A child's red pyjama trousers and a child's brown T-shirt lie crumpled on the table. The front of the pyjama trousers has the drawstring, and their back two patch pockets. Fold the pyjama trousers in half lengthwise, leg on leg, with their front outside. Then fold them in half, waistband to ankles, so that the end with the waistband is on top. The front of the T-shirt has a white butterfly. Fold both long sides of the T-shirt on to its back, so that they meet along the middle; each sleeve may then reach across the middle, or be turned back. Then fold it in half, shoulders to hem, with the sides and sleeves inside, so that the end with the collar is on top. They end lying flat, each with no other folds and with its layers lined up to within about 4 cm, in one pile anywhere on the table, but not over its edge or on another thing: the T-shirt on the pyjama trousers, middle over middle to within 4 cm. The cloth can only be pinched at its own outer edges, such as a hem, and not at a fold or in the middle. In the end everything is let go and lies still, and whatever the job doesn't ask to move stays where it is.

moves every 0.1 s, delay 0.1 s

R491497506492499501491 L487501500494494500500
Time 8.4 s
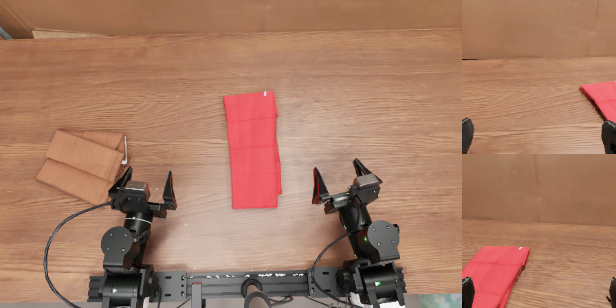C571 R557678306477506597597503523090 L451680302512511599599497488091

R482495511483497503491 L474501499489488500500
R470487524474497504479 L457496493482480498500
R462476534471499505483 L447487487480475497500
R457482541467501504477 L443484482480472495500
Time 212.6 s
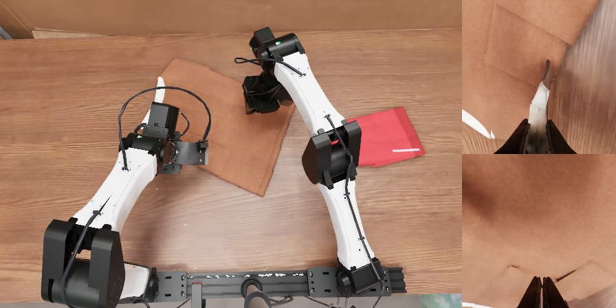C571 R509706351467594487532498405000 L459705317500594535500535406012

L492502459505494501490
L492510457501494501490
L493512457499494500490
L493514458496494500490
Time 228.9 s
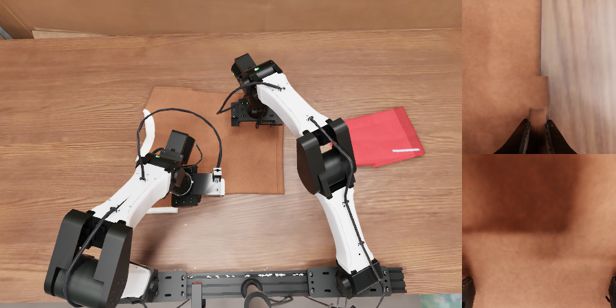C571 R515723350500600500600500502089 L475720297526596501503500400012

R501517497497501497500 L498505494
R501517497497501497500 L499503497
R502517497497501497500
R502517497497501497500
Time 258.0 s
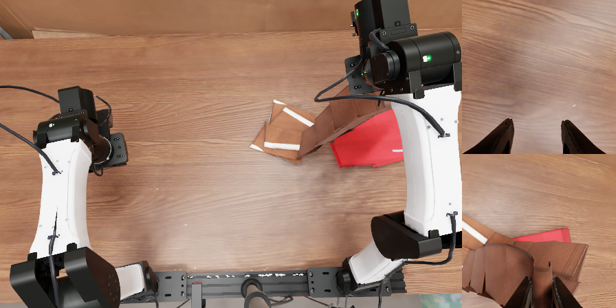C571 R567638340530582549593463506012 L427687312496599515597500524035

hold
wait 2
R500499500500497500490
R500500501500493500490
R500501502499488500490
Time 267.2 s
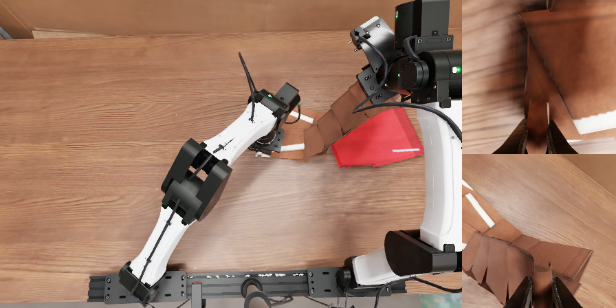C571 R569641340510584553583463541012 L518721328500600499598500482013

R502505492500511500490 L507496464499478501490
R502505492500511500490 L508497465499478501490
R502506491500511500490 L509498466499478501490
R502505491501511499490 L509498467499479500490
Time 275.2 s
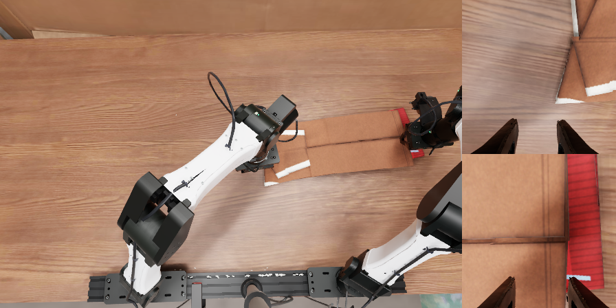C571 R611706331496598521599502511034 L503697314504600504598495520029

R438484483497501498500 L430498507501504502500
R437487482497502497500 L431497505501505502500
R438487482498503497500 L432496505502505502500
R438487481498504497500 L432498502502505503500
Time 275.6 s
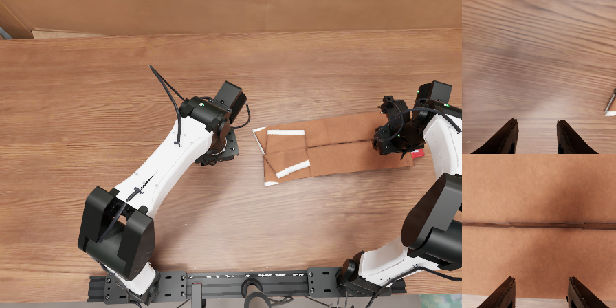C571 R592705326495598517599503514034 L483693317504600507598495521029

R439488481498505497500 L432499499502505503500
R439490481498505497500 L432499496502506504500
R440492481498505497500 L432499495502506504500
R441494482498506497500 L433500492502506505500
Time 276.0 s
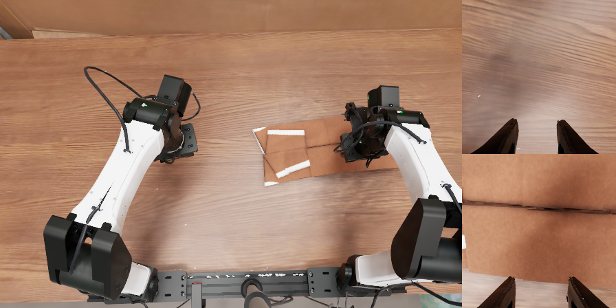C571 R569705320495599512599503516034 L460689317503599512597494522029

R441496483498506497500 L433501489501506505500
R441499484498506497500 L434502486500506505500
R441503483498506497500 L434502485500506506500
R442507484498507497495 L458506487498507504500
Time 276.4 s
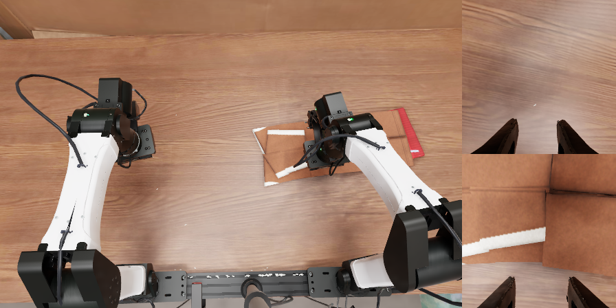C571 R548706315496600508598503518034 L437685315498598518597497524029

R442510485497507497495 L481510490497508503500
R441509488498507497495 L496512493496507501500
R438505493500506498500 L498513494496504501500
R457498500502506499500 L498512494496502500500
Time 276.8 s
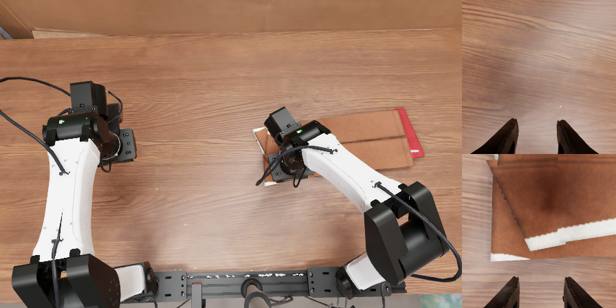C571 R528712308499600500599501517027 L432684314497598519598499518029

R478494504503506499500 L498512494496501500500
R492491506504505499500 L498510496
R495491507504503499500 L498507498
R496491507504502499500 L499505500
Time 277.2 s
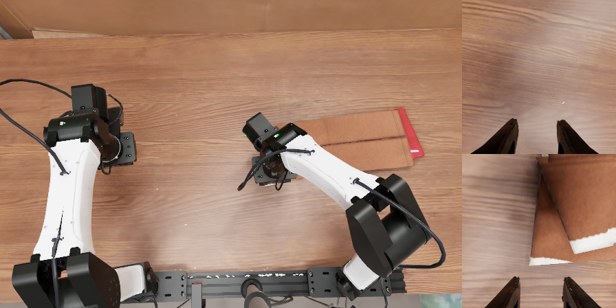C571 R523713307499600500599501513027 L432686313497599516599500517029

R496491507504501499500 L499503501
R497493505503500499500 L500503501
R498496502 L500503501
R499498500 L500503500
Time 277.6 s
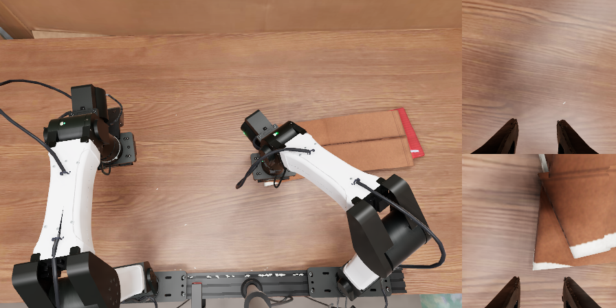C571 R522711309499600503599500512027 L432686313497599516599500517029

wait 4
R499504501
R499510502
R500518502500500501500
R500526502
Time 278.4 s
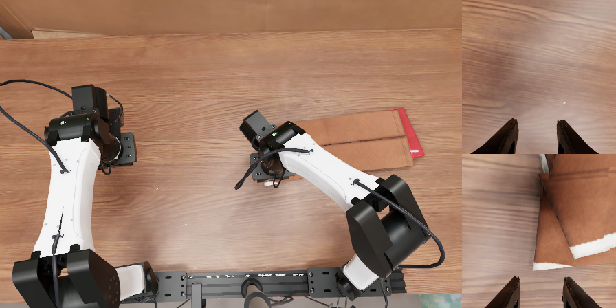C571 R521712310498600505599501512027 L432687313498599515599500517029

R504529497
R507529493497500498500
R507523493497500498500
R507518494497500498500
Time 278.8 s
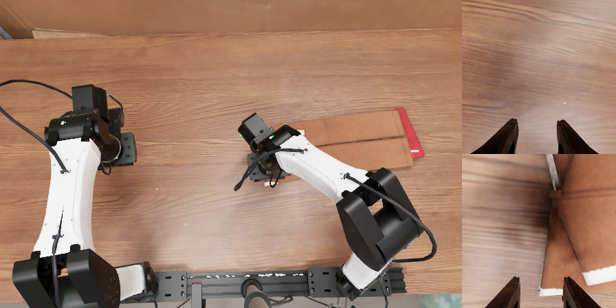C571 R521718311498600506599501512027 L432687313498599515599500517029

R507517494
R507518494
R508516494498500499473
R508513494498500499473
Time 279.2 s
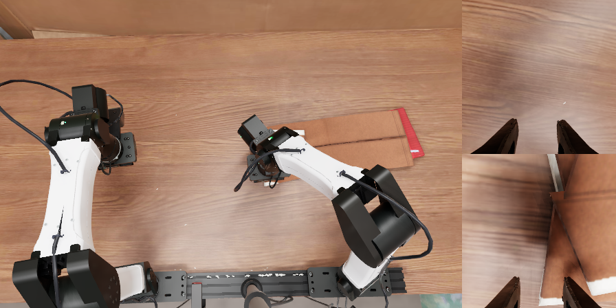C571 R520720311498600506599501512010 L432687313498599515599500517029

R507511494497500499491
R507510494497500499491
R506510494498499499491
R505508494
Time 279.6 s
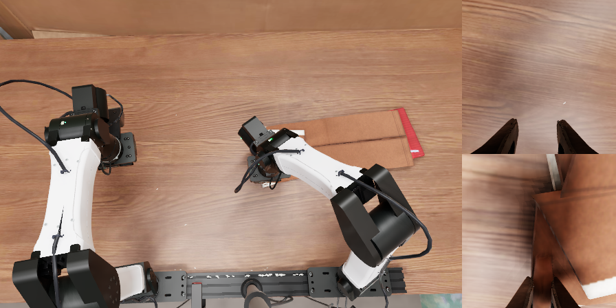C571 R521722310498600505599501512010 L432687313498599515599500517029

R503505496
R503505496
R503504496
R503504496
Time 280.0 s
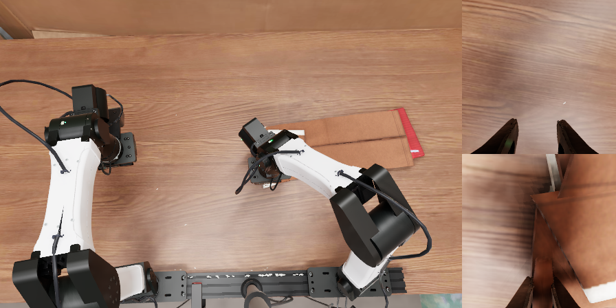C571 R521722310498600505599501513010 L432687313498599515599500517029

R503504496
R503504496
R503504496
R503498497499500500491
R504493497499500502491
R504483498501500504491
R504474498502500506491
R503466501504501509491
R501461503505501510491
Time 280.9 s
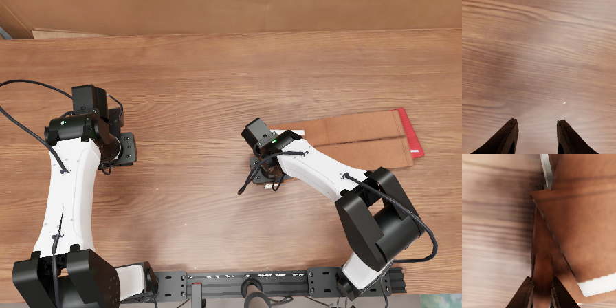C571 R522717310494600508599505512009 L432687313498599515599500517029

R500470502503500508491
R499481501502500505491
R498488501501499504491
R498489501501500504491
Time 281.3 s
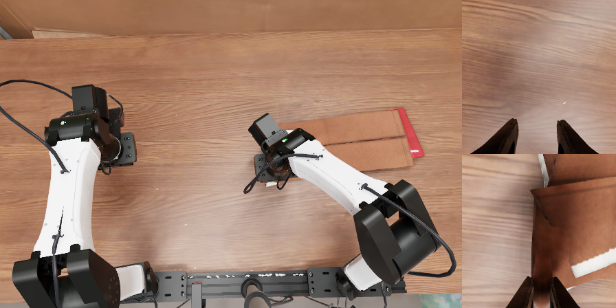C571 R523714310492599508599507512009 L432687313498599515599500517029

R498489501501500503491
R499489502501500503491
R499489502502500503491
R498491503502500503491
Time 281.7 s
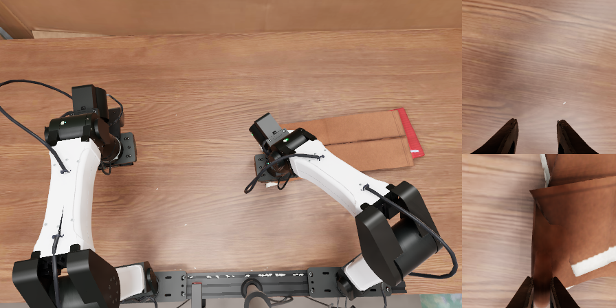C571 R523712310491599508599508512009 L432687313498599515599500517029

R498495502
R499498502
hold
hold
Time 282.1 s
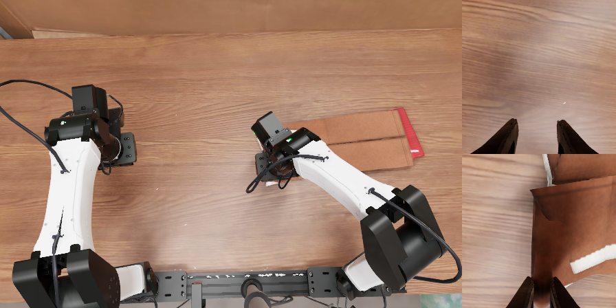C571 R523711310489599509599510512009 L432687313498599515599500517029

hold
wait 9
R504489501501500502492
R509477502503501505492
R515458504506501510492
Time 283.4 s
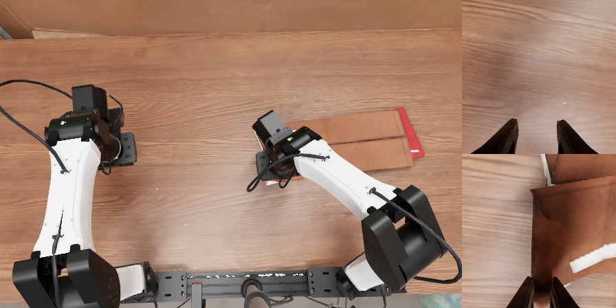C571 R524709310488599509599511511009 L432687313498599515599500517029

R518446505508501514492
R521443505509500516492
R522445505509500517492
R525448504509499517492
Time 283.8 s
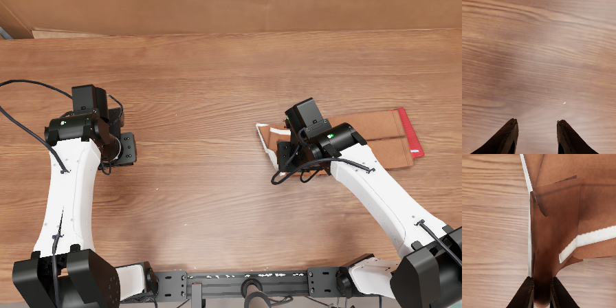C571 R534690313474595520597525507009 L432687313498599515599500517029

R527450505510499517492
R514466503507497512492
R501482500504495507492
R493495498501494504492
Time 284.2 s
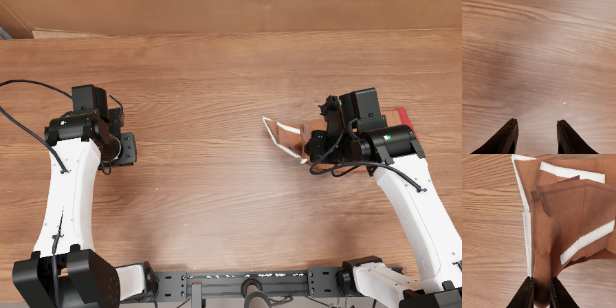C571 R542678315463589528593536508009 L432687313498599515599500517029

R495499498500496502492
R496500499
R497500499
R498500500
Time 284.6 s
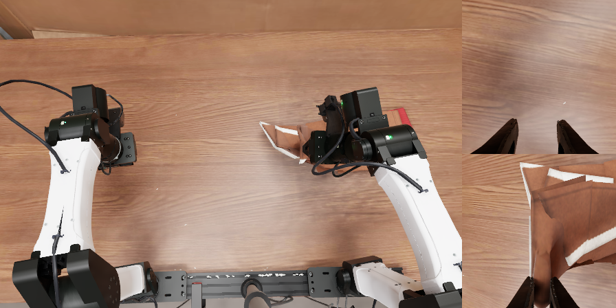C571 R541678314461588527592537511009 L432687313498599515599500517029

hold
hold
hold
hold
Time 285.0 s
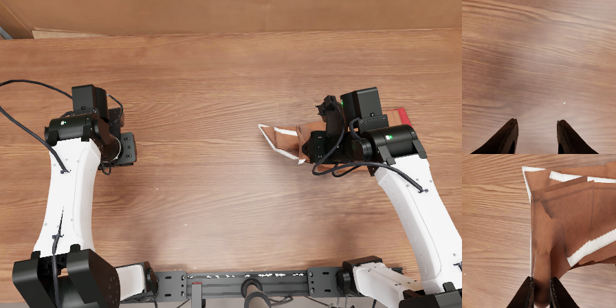C571 R541678314461588527592538512009 L432687313498599515599500517029

hold
hold
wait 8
R493509498498500498492
R486518497497499495492
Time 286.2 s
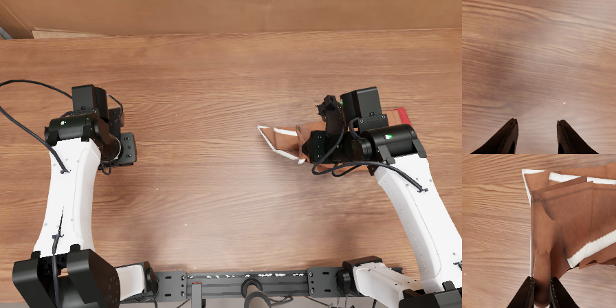C571 R540678314461588527592537511009 L432687313498599515599500517029

R477532495494499491492
R473543494492499487492
R476553491491501485492
R481556491491503484492
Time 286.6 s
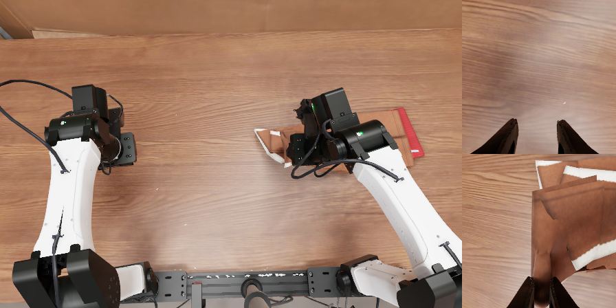C571 R529689313468593518594529516009 L432687313498599515599500517029

R486555491492504484492
R488554492493504484492
R493552492493503483492
R496551493494503482492
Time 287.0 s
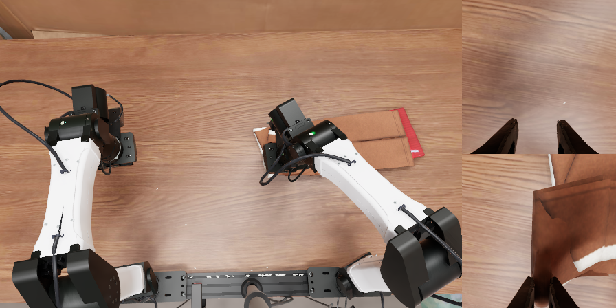C571 R522703311480597510597519515009 L432687313498599515599500517029

R500546495495503483492
R501540498497503484492
R502532502499503488492
R500526505502503492492
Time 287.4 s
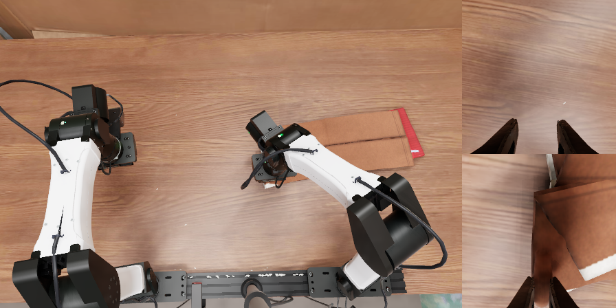C571 R522717309495600501599505514008 L432687313498599515599500517029

R501515504503502495519
R502508502503502496519
R502505500502501497514
R502505500502501497500
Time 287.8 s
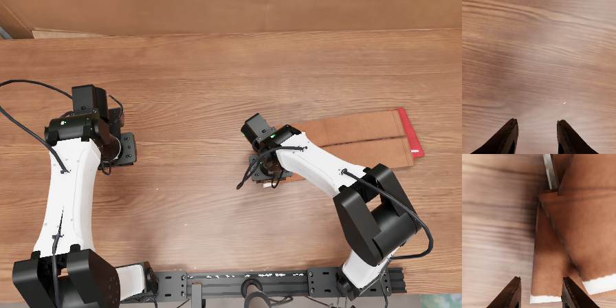C571 R521720310497600502599503513026 L432687313498599515599500517029

R502505499502501497500
R502505499502501497500
R502499497501501492500
R503494496500501487500
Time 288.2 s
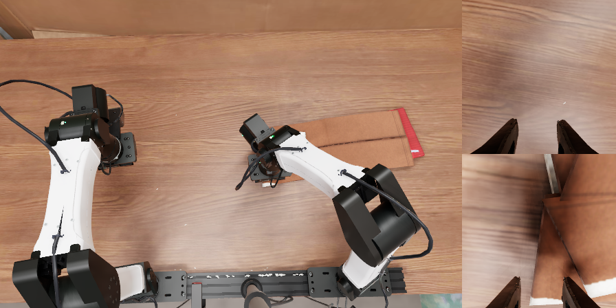C571 R521720311499600504599501513026 L432687313498599515599500517029

R500484499501501481500
R497476505504501478500
R497481508506502484500
R499490510506502492500
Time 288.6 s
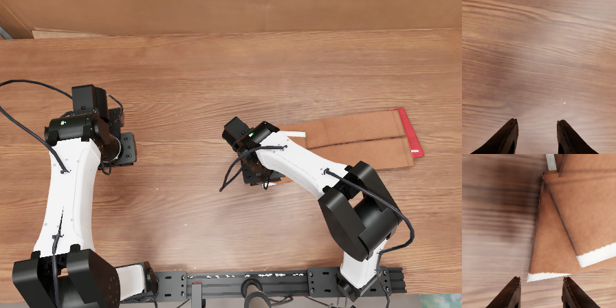C571 R519715309519598502597481515026 L432687313498599515599500517029

R504496507504502496500
R504497504502502497500
R503497503
R502497502
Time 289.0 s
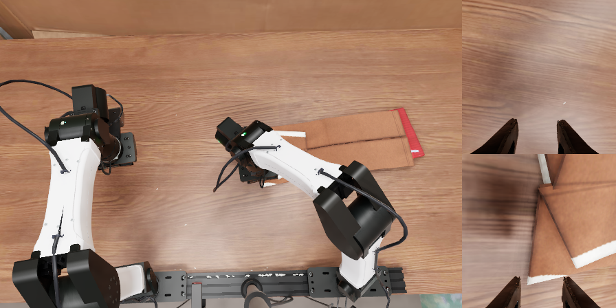C571 R520714310522597505597477513026 L432687313498599515599500517029

R501498502
hold
hold
hold
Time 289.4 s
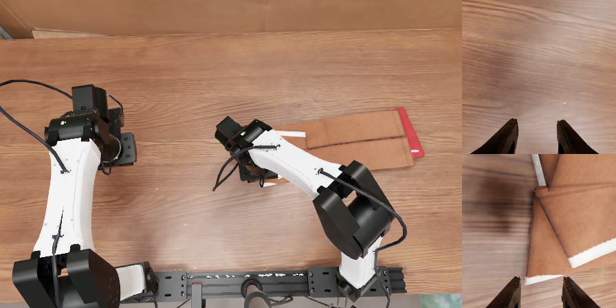C571 R520714310523597505596476512026 L432687313498599515599500517029

hold
R503506497500500501510
R505513495500500501510
R508520492
R509523490
R507518492
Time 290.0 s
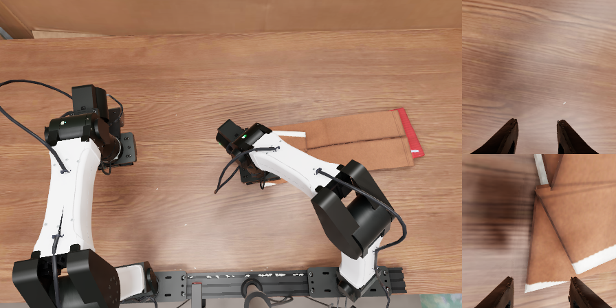C571 R521718310522597506597477512036 L432687313498599515599500517029

R506514493
R505516495
R505521494
R505518493498499498464
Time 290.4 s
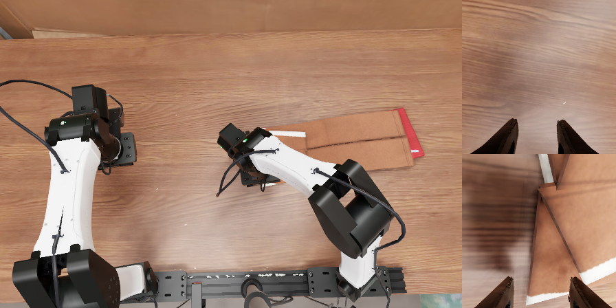C571 R521722310522597507597478512036 L432687313498599515599500517029

R506512493498499498464
R505509494498500499481
R504509492496500500486
R503509491496500501486
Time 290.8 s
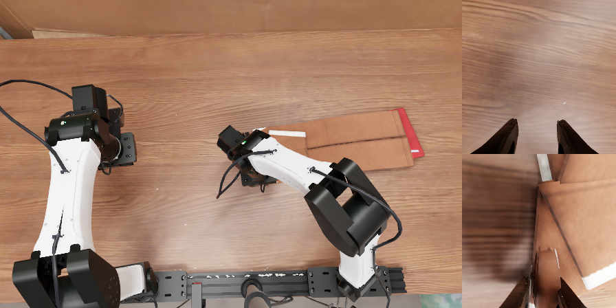C571 R522722310524597508596475512015 L432687313498599515599500517029

R503509492496500501486
R503509492497500500490
R504508492497500500490
R504508492497500500490
R504508492497500500490
R504508492497500500490
R503508492497500500490
R503508492497500500490
R504508492497500500490
R504494494497500506490
R505481496498500512490
R507460499500499521490
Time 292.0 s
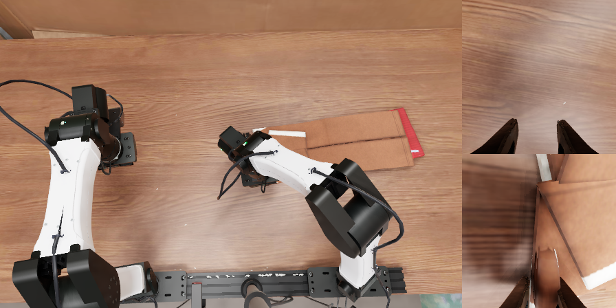C571 R523722309521597507597478512015 L432687313498599515599500517029

R506439504504499529490
R507426509508498533490
R510425508510497533490
R518432504509496529490
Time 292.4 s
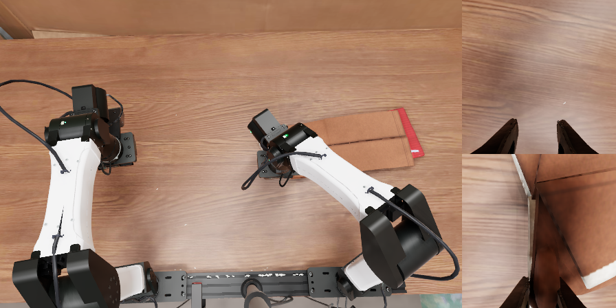C571 R528702312492599514600507506015 L432687313498599515599500517029

R523436501510496526490
R528439500510496523490
R531440500511496522490
R517457499509494516490
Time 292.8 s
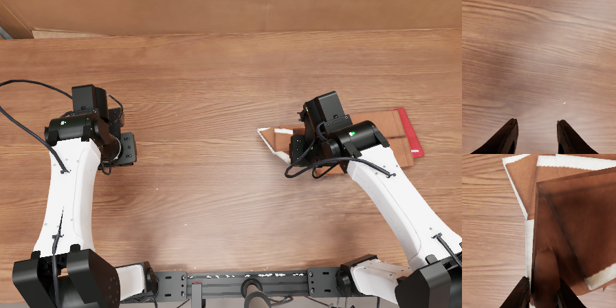C571 R540686314471593522596530502015 L432687313498599515599500517029

R501468501509493510490
R492477500507492506490
R495480501507495505490
R496480502507496504490
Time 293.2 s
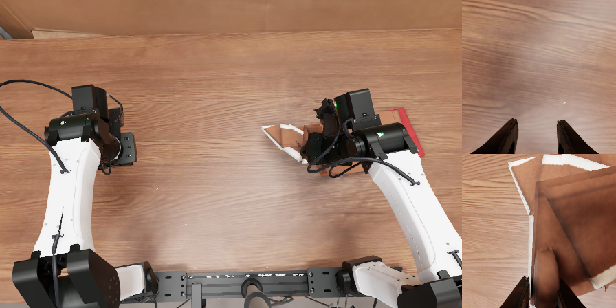C571 R541683314464590523593536507015 L432687313498599515599500517029

R497481502506497503490
R498483502506498502490
R500489501504499501490
R500495500
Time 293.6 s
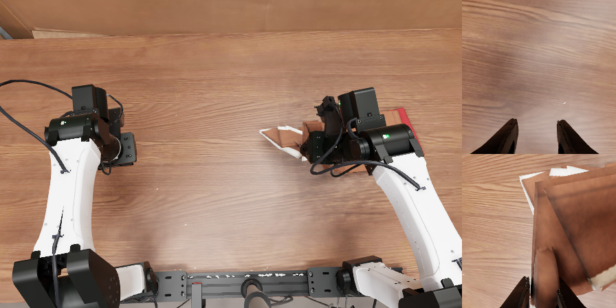C571 R540678314461588527592537511014 L432687313498599515599500517029

hold
hold
hold
hold
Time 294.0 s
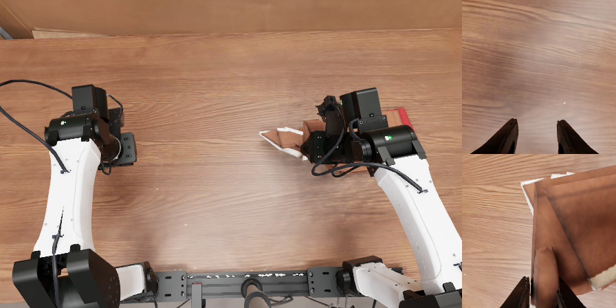C571 R540678314461588527592537511014 L432687313498599515599500517029

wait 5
R511494501500501503490
R521487503502502505490
R536479507504502509490
R543473508506500511490
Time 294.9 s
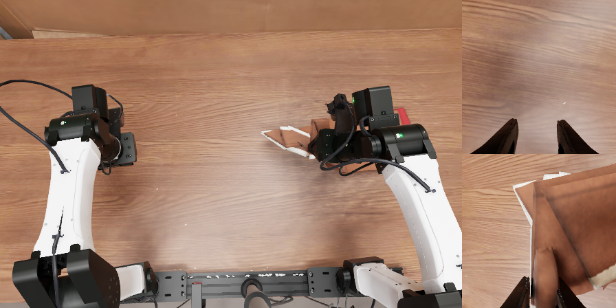C571 R548675315459587529591541505014 L432687313498599515599500517029

R547475509507498512490
R545480510508496513490
R546493512506494513490
R546501512506494513490
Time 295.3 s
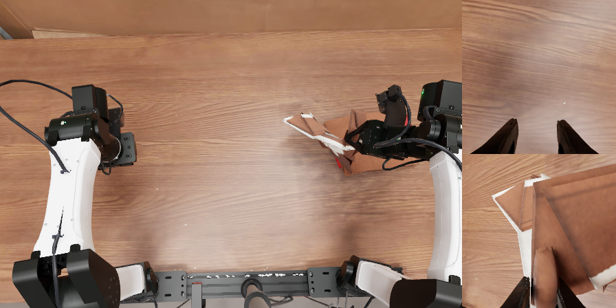C571 R567667317452580535586551501014 L432687313498599515599500517029

R547511513507494512490
R547517512507494512490
R545525511507494511490
R545531511507495510490
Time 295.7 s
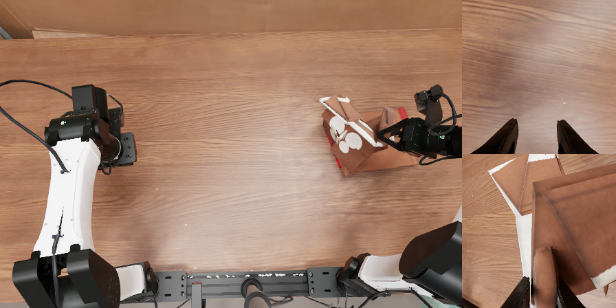C571 R585672320443573537579561502014 L432687313498599515599500517029

R543536510506495509490
R542539509505496509490
R540542508505496508490
R539543507504497507490
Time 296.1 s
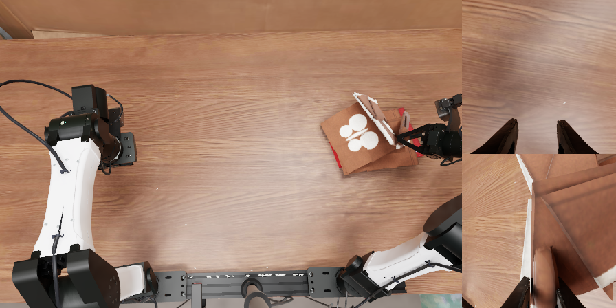C571 R601685322436568537574567504014 L432687313498599515599500517029

R536543506503497505490
R533543505502497505490
R529541504501497504490
R527542502500497504490
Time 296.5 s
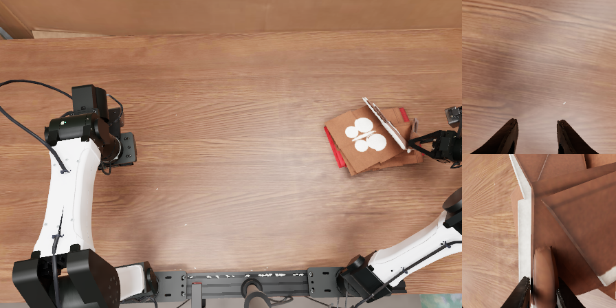C571 R613698324433565536571570506014 L432687313498599515599500517029

R523540500499497503490
R520539499498497503490
R512528497498497502490
R505519496499498502490
